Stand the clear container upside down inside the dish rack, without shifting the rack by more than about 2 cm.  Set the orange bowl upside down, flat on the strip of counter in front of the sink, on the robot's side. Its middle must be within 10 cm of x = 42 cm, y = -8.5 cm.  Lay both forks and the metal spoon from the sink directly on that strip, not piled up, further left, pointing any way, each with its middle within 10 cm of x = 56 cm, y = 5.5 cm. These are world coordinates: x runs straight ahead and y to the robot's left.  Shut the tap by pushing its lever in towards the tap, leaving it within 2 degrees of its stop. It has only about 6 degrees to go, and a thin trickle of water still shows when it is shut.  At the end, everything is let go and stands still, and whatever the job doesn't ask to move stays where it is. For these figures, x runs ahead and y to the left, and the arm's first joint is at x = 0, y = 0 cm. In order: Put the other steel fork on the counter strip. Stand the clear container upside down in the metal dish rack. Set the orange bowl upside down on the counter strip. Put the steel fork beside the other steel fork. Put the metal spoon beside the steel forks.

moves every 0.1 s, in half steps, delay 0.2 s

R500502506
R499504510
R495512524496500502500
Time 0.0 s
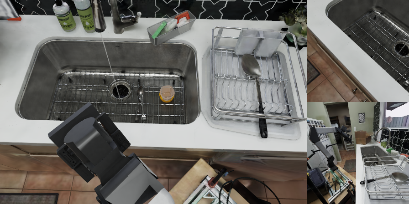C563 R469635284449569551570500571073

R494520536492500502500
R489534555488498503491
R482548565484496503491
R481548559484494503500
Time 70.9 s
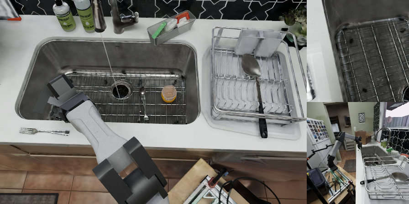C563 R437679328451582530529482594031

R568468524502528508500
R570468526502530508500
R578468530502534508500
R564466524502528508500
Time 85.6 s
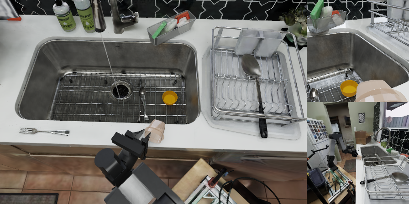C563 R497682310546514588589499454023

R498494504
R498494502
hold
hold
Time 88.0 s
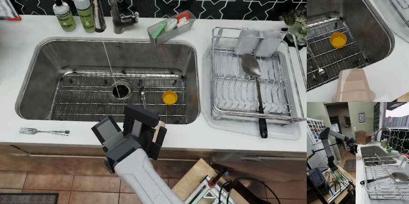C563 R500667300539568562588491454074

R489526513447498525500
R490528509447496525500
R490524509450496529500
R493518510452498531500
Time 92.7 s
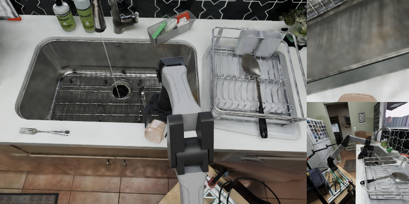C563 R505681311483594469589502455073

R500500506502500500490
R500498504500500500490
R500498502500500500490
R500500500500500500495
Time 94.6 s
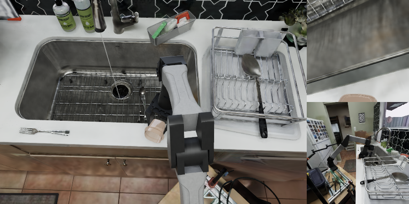C563 R506680312483594471589502455053

R533396558555490481500
R544404572555486481500
R552400571555484479500
R558392571557484479500
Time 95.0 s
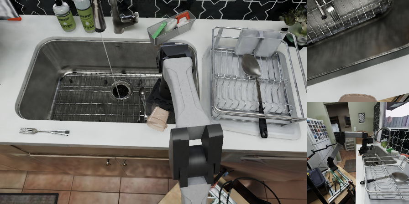C563 R508665319491599494591506459053

R568384568557486477500
R574374566557488475500
R574384562555490477500
R571396558551492479500
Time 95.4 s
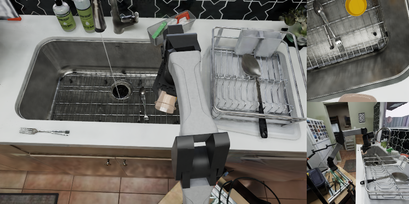C563 R514657329497599514594508467053

R567410548543494481500
R567424550539494484500
R565432554539496488500
R567436556537496490500
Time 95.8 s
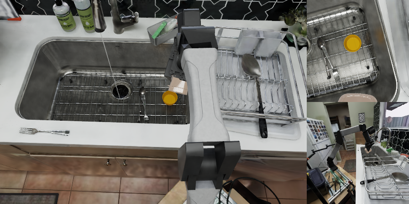C563 R526648342504592539596507473053

R548444531528496492500
R544456532524496493500
R546466541526494495500
R551474549528494496500
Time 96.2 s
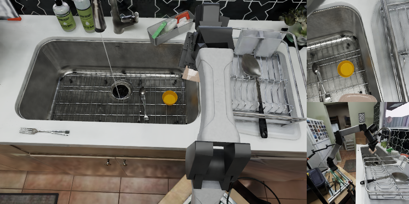C563 R537644351508585553596507475053

R540484530518494499500
R545500521512494497500
R548510527512494497500
R556512535516492495500
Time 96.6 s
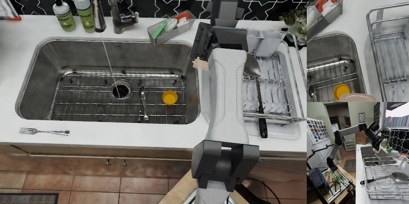C563 R546640360509575565597509477053

R543520522508494498500
R547530517506494496500
R551530523508494494500
R562528528512494493500
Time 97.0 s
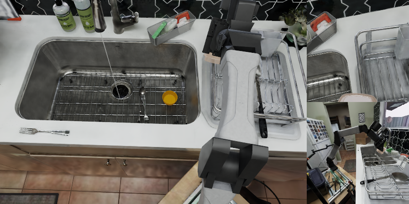C563 R556639365510567574597509479053

R547528515506494496500
R545530509504496496500
R537526512506494494500
R535524514506494494500
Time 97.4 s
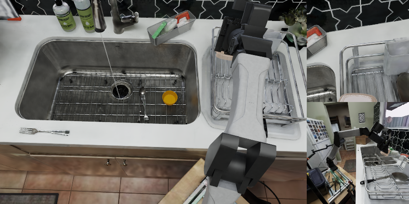C563 R566639370512559580598506481053

R533526508502494496500
R528528504502496498500
R522524505502496498500
R514520503500496498500
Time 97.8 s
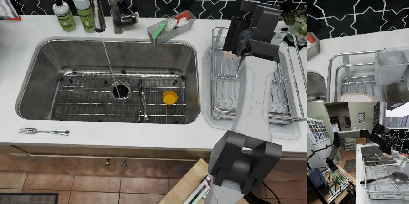C563 R573640373513554583598504483053

R510518503500496498500
R508520504
R512518503500498498500
R514516501502500498500
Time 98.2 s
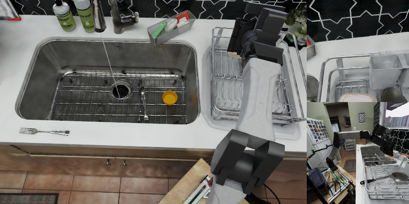C563 R576641373513552584599503484053

R512516501
R506520498
R500518496
R496518498
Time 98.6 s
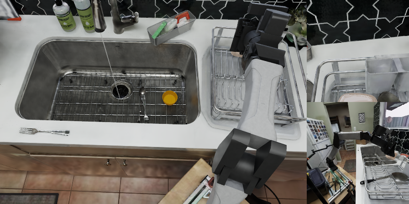C563 R579640374514550586599502483053

R496518498
R496518498
R496518498
R496518498
R496512498
R498504500
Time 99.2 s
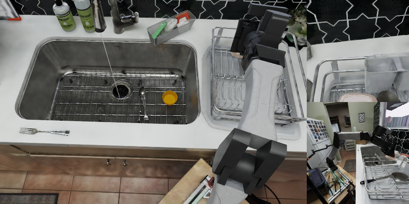C563 R579642374513550585599502484053

hold
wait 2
R500504504502498500508
R500506508
R503516514504498500500
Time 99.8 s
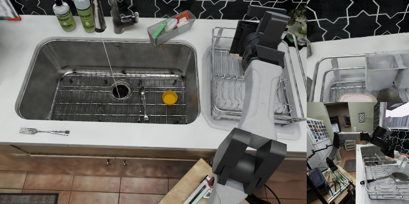C563 R579642374513551585599502484053

R507524520508500498500
R512542531512498497500
R514558541514498499500
R514578539512498499500
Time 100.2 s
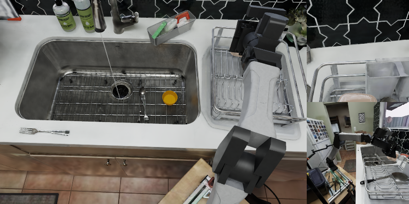C563 R580643378513545588599501485053

R514592533508498502500
R511590525504500504500
R509576516
R506560506
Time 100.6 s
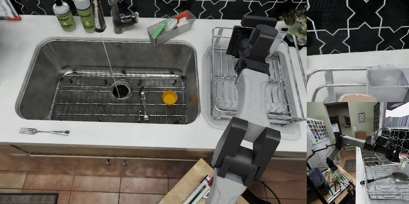C563 R582653385513536593599500487053

R504542502
R504530502
R504528502
R502528500
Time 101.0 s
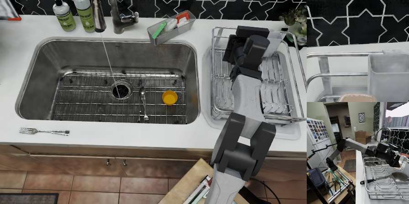C563 R582665387512535593599500487053

R502528500
R502528500
R502520500
R500520498
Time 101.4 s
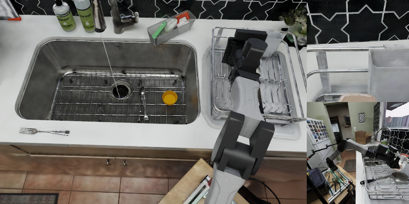C563 R582668388512535593599500487053

R500518500
R500518500
R500516498
R500512498
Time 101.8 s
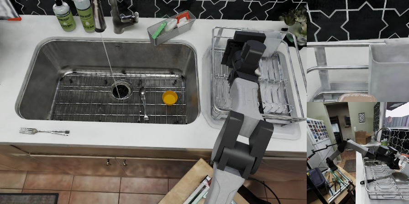C563 R582670388512535593599500487053

R500512498
R500512498
R500512498
R500512498
R500512498
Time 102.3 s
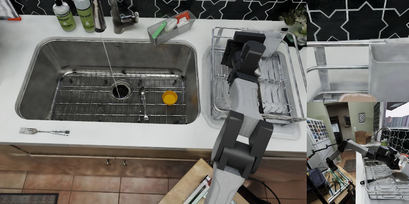C563 R582670388512534593599500487053

R500510498
R500510498
R502510498
R502510498
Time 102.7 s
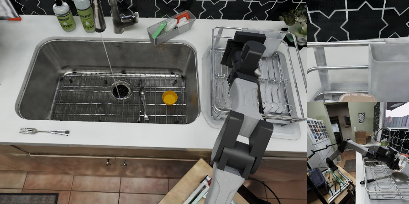C563 R582670388512534593599501487053

R500508498
R502510498
R502508498
R502508498
R502508498
R500508498
R500508498
R500508498
R500508498
R500508498
R500508498
R500508498
R500506498
R500506498
R500506498500498500519
R500506498500498500519
R502496502502500498510
R504456508508500496500
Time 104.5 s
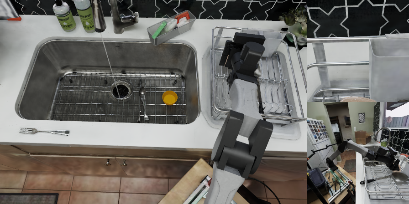C563 R582675387512537592599502486068

R505444510510500495500
R505446510510500497500
R505446510510500497500
R505448510510500497500
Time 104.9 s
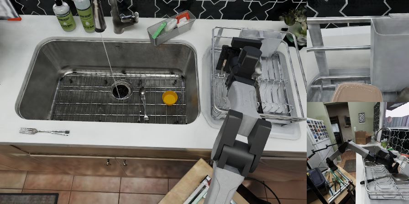C563 R582679386512540591599502487072

R505448510510500495500
R503452510510500497500
R502458506508500498500
R500464504508500498500
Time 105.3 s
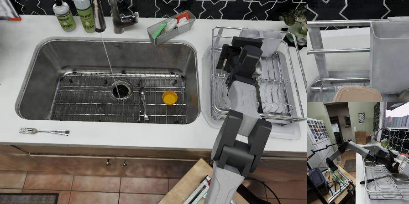C563 R582677387512539591599502486072

R500468504506500498500
R500478502
R500490502
hold
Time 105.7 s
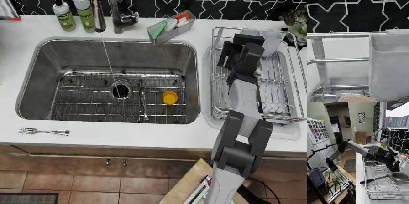C563 R582673387512536592599501487072

R500506500
R500506500
R500508500
R500506500
R500506500
R500506500
R500506500
R500506500
R500506500
R498506500
R500506500
R500506500
R500506500
R498506500
R500506500
R500506500
R500500500
R498496500
R498480500
R498468498
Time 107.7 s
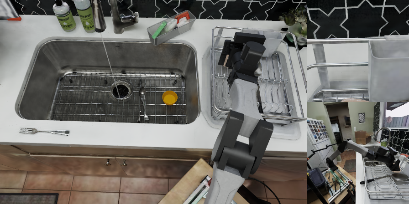C563 R582672388512535593599501487072

R498434498
R498402498
R496358500506500498500
R492324500510498495500
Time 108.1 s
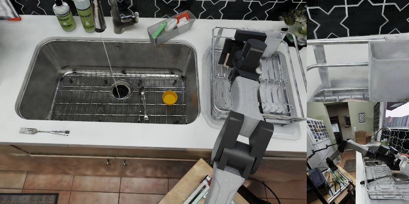C563 R582670387512539591599502486072

R494350500514498495495
R469378490512498493495
R442422475502498496500
R432456468492498498500
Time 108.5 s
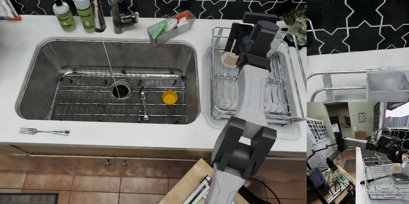C563 R582651388512537592599501487067

R412490465488496499495
R404512462486496499495
R407524457486498499500
R436518468490500499500
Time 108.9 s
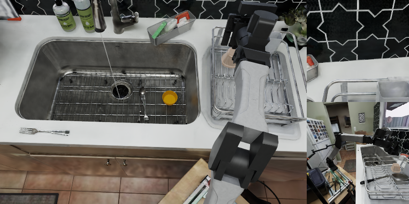C563 R573641384511537592599500488061

R440512465492502496495
R436510462492502496495
R421510454490500497500
R434506466492500498500
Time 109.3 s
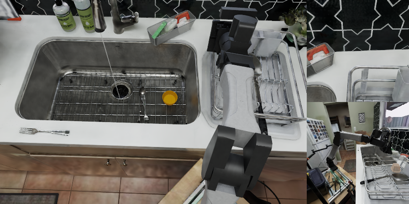C563 R562644380510541590599498490055

R434512466492500498495
R436524462490500497495
R427534454486500497500
R442528463490500497500
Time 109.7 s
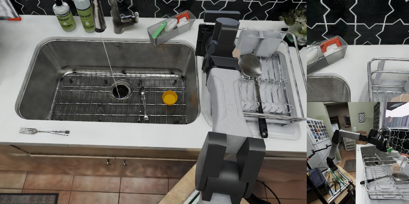C563 R551645375509544589600496492049

R442532465490500497496
R446542461488502497500
R437552458486500497500
R448542465490500497500
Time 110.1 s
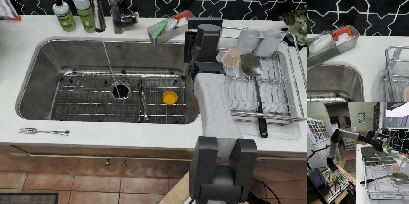C563 R542648372508548587600494494046

R452548467488500497500
R456556466488500497500
R452568463486500495500
R460558466488500497500
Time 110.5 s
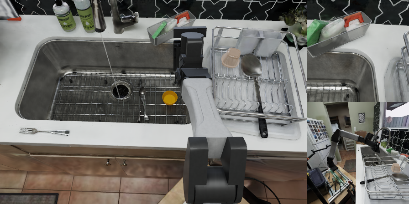C563 R533656368508553584600492495041

R462566468486498497495
R468578472486500497495
R466600468482498495495
R470596470482498495500
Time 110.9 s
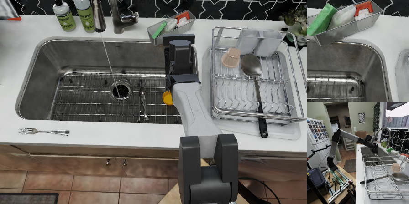C563 R526662366508555583599490497037

R468614468478498495500
R468630466474498494500
R466648462470498494500
R472630462474498494500
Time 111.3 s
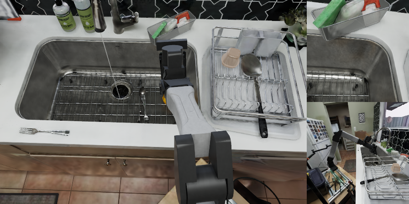C563 R522667365508556582599488498035

R474626461476498493495
R476624463478498493495
R470636462476498493500
R476624459474498494500
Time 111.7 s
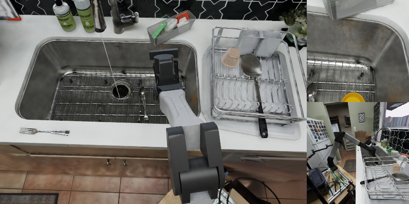C563 R518679363508561579599486501030

R481630457474498494500
R486630461478498495500
R486640463478498493500
R488624459478498493500
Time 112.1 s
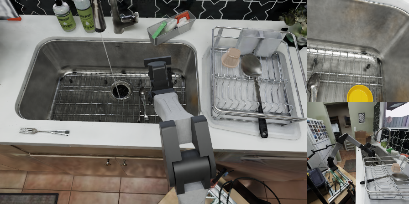C563 R514690362508565576599485503028

R490618459478498495500
R492602466484500495500
R496598470484500495500
R496598468484500495500
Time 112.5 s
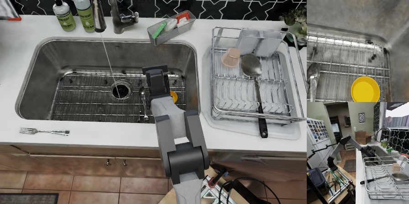C563 R513701361508568573599483505028

R494586472486498497500
R493570478488498497500
R493560480490498497500
R491556482492498496500
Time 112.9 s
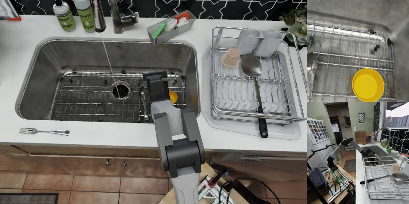C563 R513711360509571570598482505028

R491552482492498498500
R493552482490498497500
R491554482490498497500
R493552482490498497500
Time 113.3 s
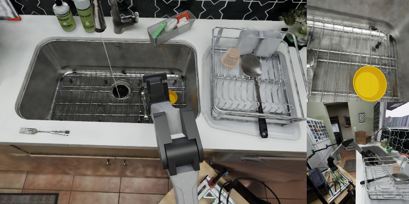C563 R513714359509571570598482505028

R493548480490498497500
R493544480492498498500
R493540480492498498500
R493540480492498498500
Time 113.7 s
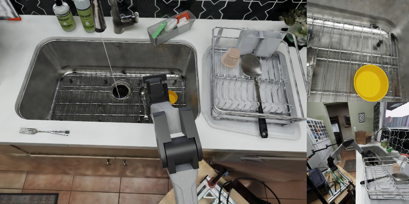C563 R513716360509572569598482505028

R493540478492498496500
R493540478490498497500
R495536480492498498500
R497522486494498498500
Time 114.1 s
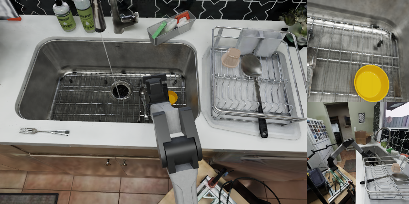C563 R513717359509572569598482505028

R500510492
R500502494
R500502496
R500502496
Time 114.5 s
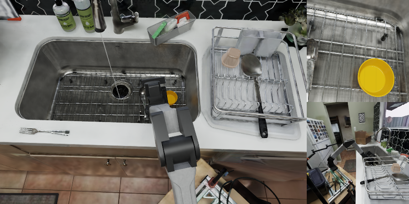C563 R512721358509574567598482506028

R502502496
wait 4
R502504502
R504506506502502500500
R507510520
R510516531506504500500
R517522557512508499500
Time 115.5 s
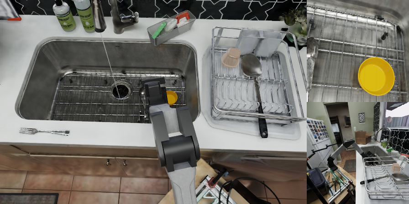C563 R512721357509574567598482507028

R522524577516510501500
R520512567514510501500
R526512563514510501500
R528512563514510501500
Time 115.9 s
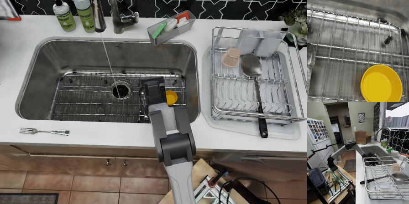C563 R512727364510572568598481505028

R527512555512510501500
R524518541510508501500
R522518535508508502500
R518514531508506502500
